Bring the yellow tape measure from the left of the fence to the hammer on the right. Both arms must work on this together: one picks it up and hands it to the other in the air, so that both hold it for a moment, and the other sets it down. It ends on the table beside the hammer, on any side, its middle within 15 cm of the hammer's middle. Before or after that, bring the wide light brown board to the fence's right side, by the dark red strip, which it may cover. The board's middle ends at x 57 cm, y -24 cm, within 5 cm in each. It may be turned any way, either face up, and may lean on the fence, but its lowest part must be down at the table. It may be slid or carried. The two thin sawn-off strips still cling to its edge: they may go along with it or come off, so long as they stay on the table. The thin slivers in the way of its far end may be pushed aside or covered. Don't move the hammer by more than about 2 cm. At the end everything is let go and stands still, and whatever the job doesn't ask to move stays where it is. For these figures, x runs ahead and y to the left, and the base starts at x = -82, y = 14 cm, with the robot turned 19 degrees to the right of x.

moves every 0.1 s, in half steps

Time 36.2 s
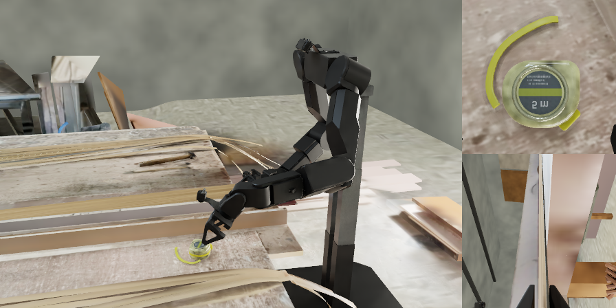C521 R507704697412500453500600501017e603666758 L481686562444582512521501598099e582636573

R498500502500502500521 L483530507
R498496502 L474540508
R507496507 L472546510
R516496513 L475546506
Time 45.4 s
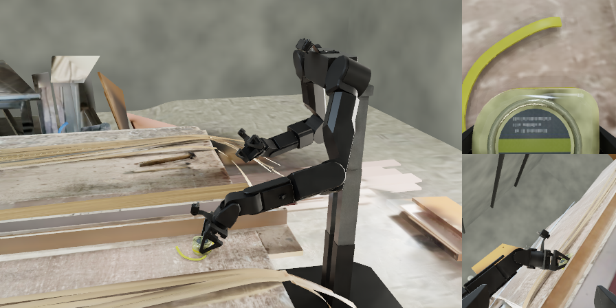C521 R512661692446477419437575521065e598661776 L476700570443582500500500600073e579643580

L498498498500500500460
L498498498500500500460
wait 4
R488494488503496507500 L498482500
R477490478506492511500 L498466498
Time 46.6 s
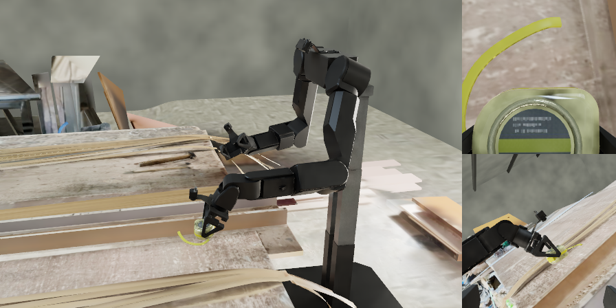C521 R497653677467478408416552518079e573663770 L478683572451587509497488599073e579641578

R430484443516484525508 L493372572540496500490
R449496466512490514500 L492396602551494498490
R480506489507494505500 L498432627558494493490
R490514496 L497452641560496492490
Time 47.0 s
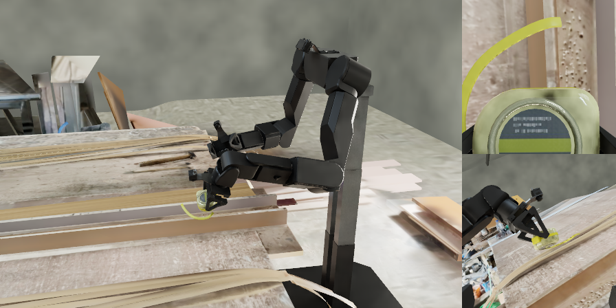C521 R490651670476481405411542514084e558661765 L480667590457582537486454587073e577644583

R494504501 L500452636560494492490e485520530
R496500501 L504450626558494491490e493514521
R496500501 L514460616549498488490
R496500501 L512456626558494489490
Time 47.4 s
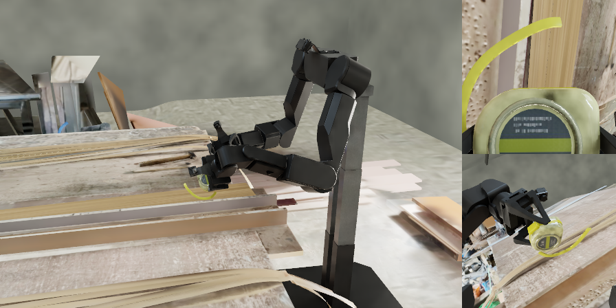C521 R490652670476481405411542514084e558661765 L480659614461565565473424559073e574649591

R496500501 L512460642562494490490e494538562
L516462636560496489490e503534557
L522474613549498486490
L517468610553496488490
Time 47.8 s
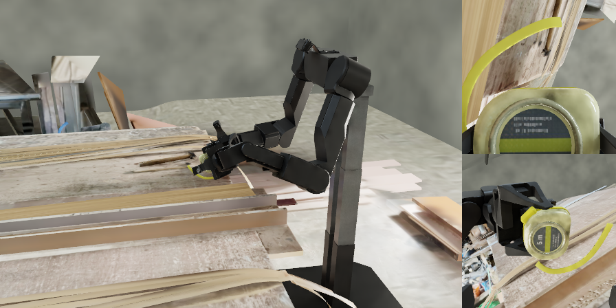C521 R489652670476482405411542514084e558661765 L481652638462538584461411523073e572655603

L512472587539496494490
L513480555527498498490e515514519
L511490520512498500490e516502486
L513506496
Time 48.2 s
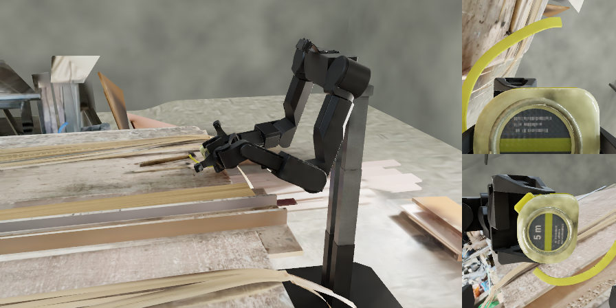C521 R489652671476482405411542515084e558661765 L481649649462524589458409507073e571659610

L510502500
L510500502
L510500502
L510502502
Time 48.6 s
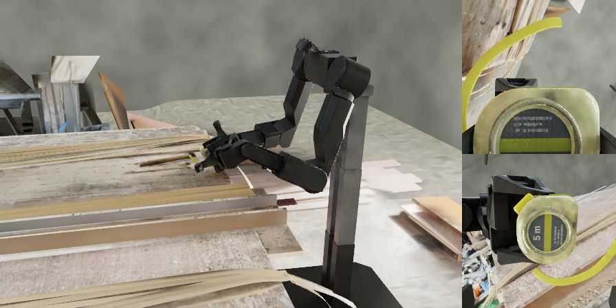C521 R489652671476482405411542515084e558661765 L482649649462525589458409507073e572659610

L508502501
L504500501
hold
hold
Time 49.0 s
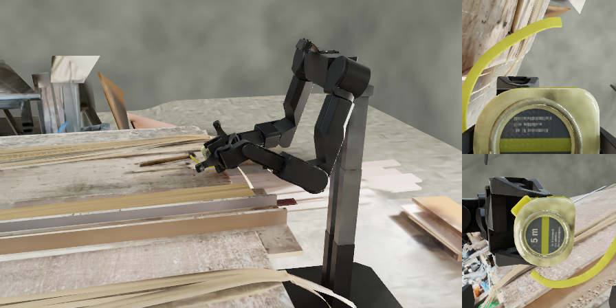C521 R489652670476482405411542515084e557661764 L482649649462525589459409507073e572659610

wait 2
R496498489
R492494476
R482486445
R479478418
R481476414
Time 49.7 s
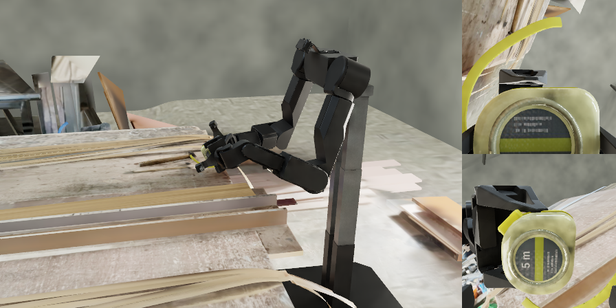C521 R485649660475482405411542515084e553661757 L482649649462525589459409507073e572659609

R483482425
R487494441
R490496448
R494496463
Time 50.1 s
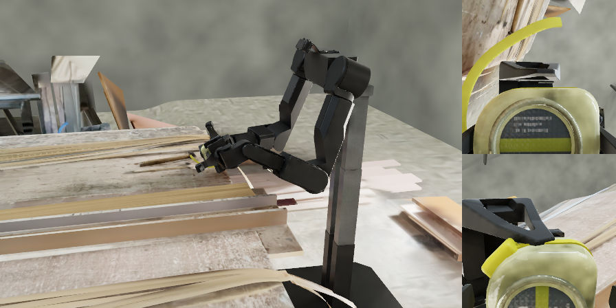C521 R482646649476481405411542514084e548661748 L482649649462525589459409507073e572659609

R496498475
R498502488
R501502494
R503500494500502500493
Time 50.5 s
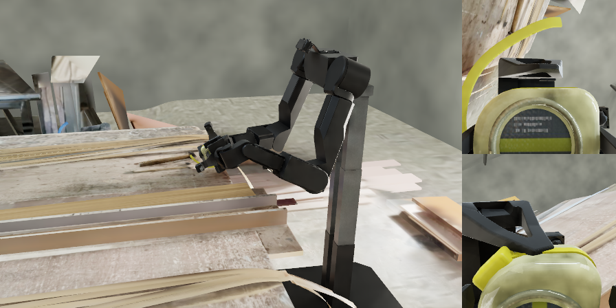C521 R481646647475482405411543515083e547660746 L482649649462525589459409507073e572659609

R503500494500502500493
R507496493498500502492
R507498495
R505500497500500500460
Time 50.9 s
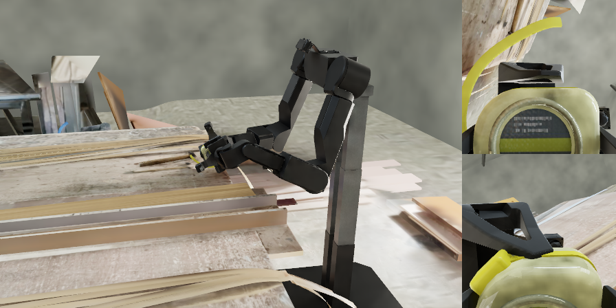C521 R481646647475481405411542515068e547660746 L482649649461525589459409507073e572659609

R502500498500500500460
R500500500500500500460
R500502500500500500460
R500502500500500500460
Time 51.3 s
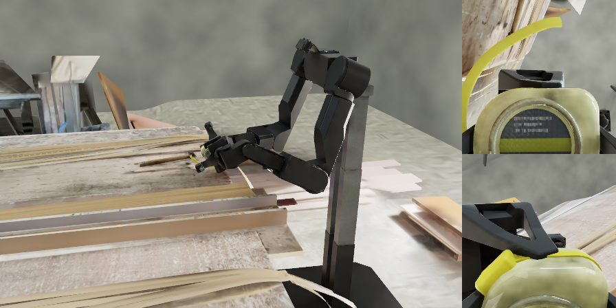C521 R482646647475481405411542515063e547660746 L482649649461525589459409507073e572659609

hold
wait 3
L502500500502502500528
L502500500502502500528
L500502500500500500524
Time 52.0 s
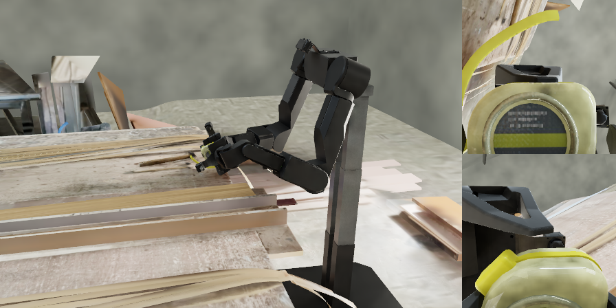C521 R482646646475482405410542515063e547660746 L483648649463524590459409507096e572659609

L496506497498498500506
L498504498
L498504498
L498504498
R501498516500502498490 L500504490
R505498531503502496490 L499504480
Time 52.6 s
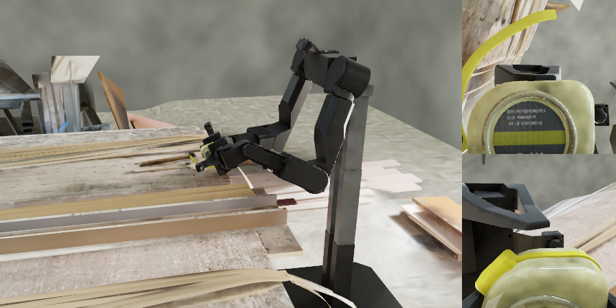C521 R482647647475483405411544515063e548661747 L483648649462524590459409507098e573658608

R507500574511506496490 L499504453
R502500614517510493490 L501504431e515472429
R476508640530518487490 L498506421e517464416
R456512639541522482490 L499516415493498495500
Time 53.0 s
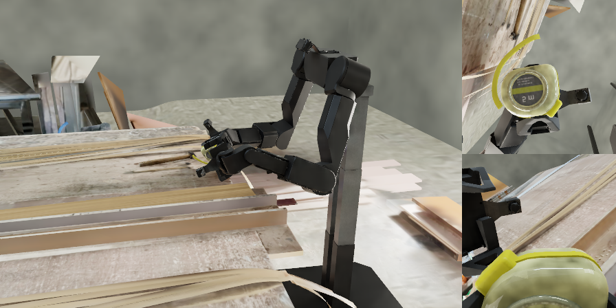C521 R479653667467506406420551532063e554661760 L484649635462525589459409508098e576654597

R449506630544522481490 L496506449
R448504625546522479490 L494500473
R444508623548524477490 L496498485e504478464
R438506624548524477490 L493496491e504476462
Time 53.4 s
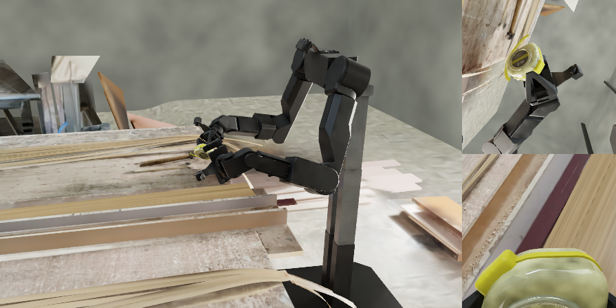C521 R471663692460548422440551562063e553656773 L484649631462523590459409506098e577651592

R430496625548524481490 L498508488494500497500
R426496626549524481490 L496502497
R430506627550524477490 L497498504
R428518626551524474490 L497498504e499486482
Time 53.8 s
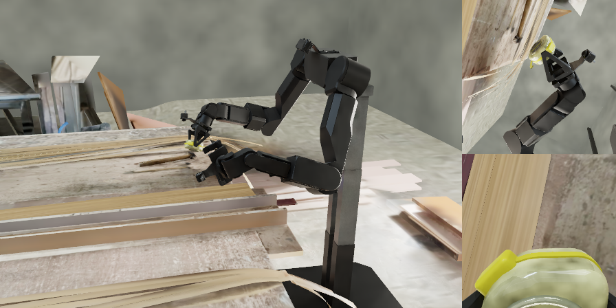C521 R460665713460575447458536583063e544649779 L484649629461525589458409508098e578649589

R432530625551524472490 L497498504e499484478
R433534627551524470490 L501508494
R441548616547522473490e428424519 L497500491
R445560607542522476490e436430510 L496498497
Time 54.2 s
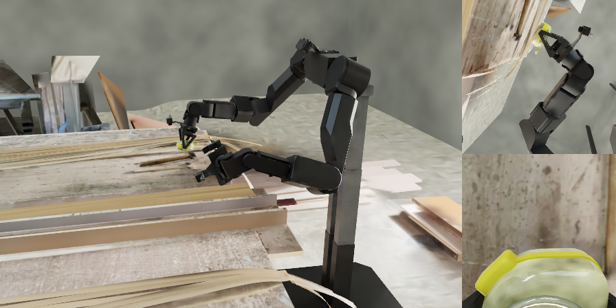C521 R448673734472594481476512596063e530637781 L484650631463525589458410507098e577648587

R469580582531514483490
R482592550516510490490 Le502488484
R499592522507504493490 Le502488484
R506588503503502492490 L502504498
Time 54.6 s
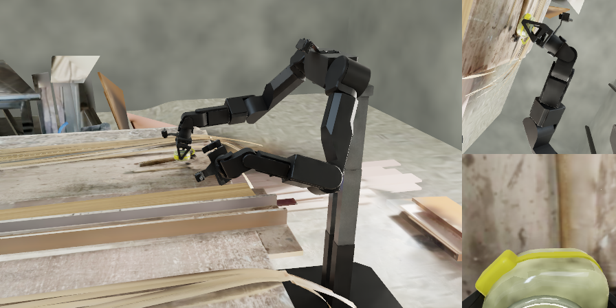C521 R443690745478597496483500599063e525634779 L483649630462524589458409507098e577647585

R506566503
R505548509 L499500504
R504532513
R504526511
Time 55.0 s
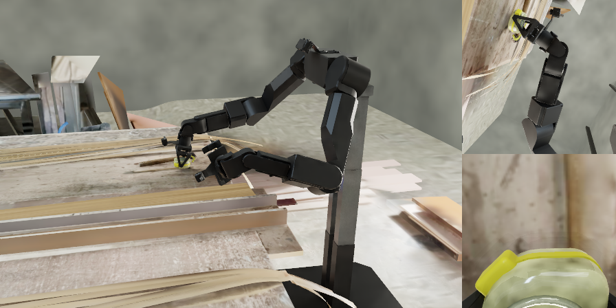C521 R443698745479598496484500599063e524635776 L483649630462525589458409507098e577647585

R503518505
R504516501
R502510502
R503506505
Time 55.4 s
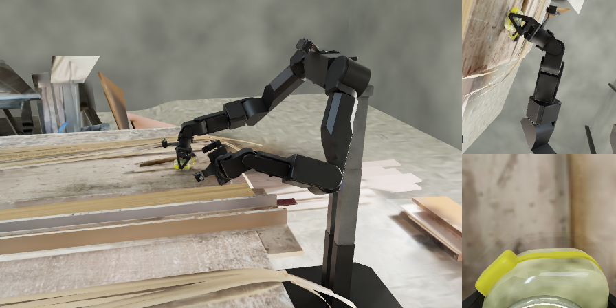C521 R443700745479598496484500599063e524635775 L483649631462524589458409507098e577647585

R501502504
R501502504
R501502504500500500523
R501502504500500500523
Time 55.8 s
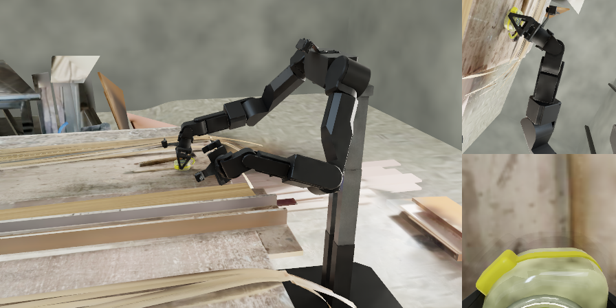C521 R443700745479598496484500599072e524635775 L483649631462524589458409507098e577647585

R501502504500500500520
R501502504
R501502504
R501502504
R501502504
R506490501
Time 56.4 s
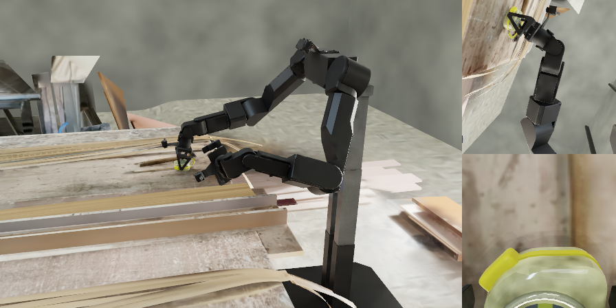C521 R443700745480598496483500599084e524635776 L483649631462524589458409507098e577646585

R508478501
R512442504
R511410506
R505392505499498508500e508472550
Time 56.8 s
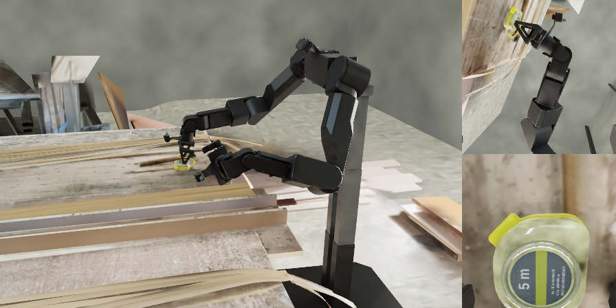C521 R447693746483598498484500599084e526635779 L483649630462524589458409507098e577646585

R506392499499498508500e503466547
R506418499501494506500
R500438490499494506500
R496462489
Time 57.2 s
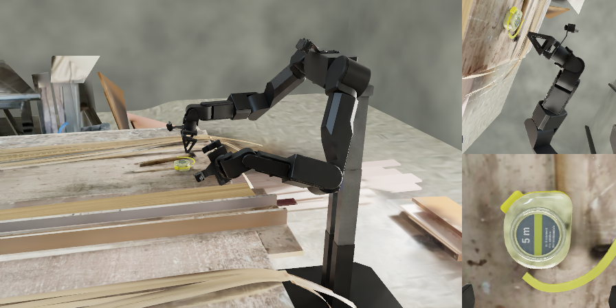C521 R450680747482598497484500599084e528631786 L483649631462524589458409507098e577646585

R489474492e491482509
R490482498e491484509
R491482503
R492482501
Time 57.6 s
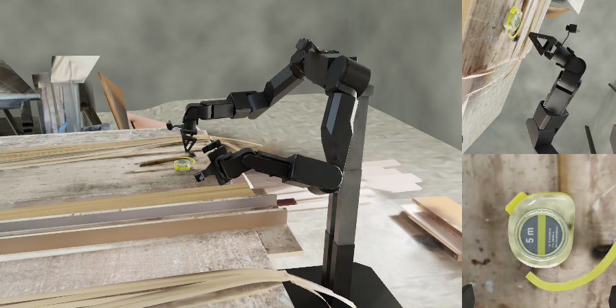C521 R450679746482598497483500599084e527630787 L483649631462524589458409507098e577646585

R492482499
R492486501
R496494501
hold
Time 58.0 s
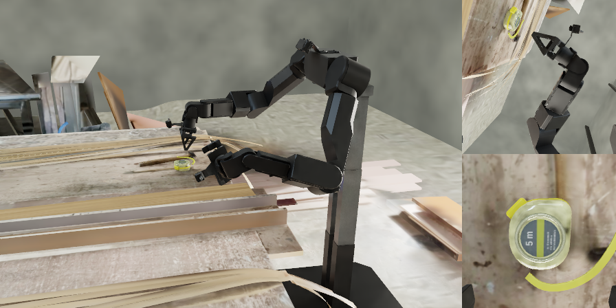C521 R449677746480598497483500599084e527629787 L483649631462524589458409507098e577646585

hold
hold
hold
hold
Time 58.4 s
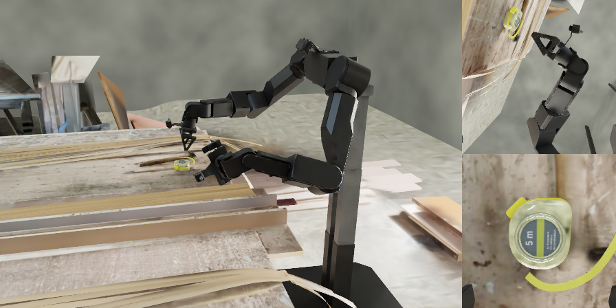C521 R449677746480598497483500599084e527629787 L483649631462524589458409507098e577646585

hold
hold
hold
hold
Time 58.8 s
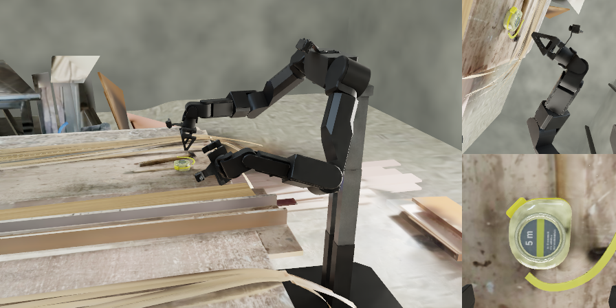C521 R449677746480598497483500599084e527629787 L483649631462524589458409507098e577646585

hold
hold
hold
hold
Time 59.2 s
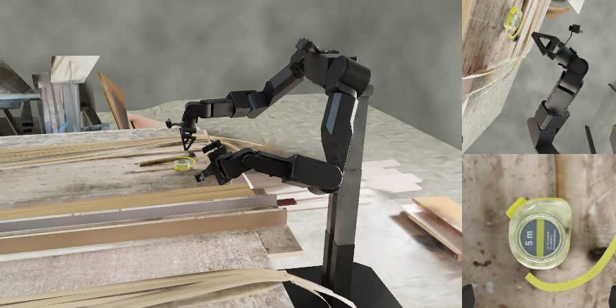C521 R449677746480598497483500599084e527629787 L483649631462524589458409507098e577646585

done
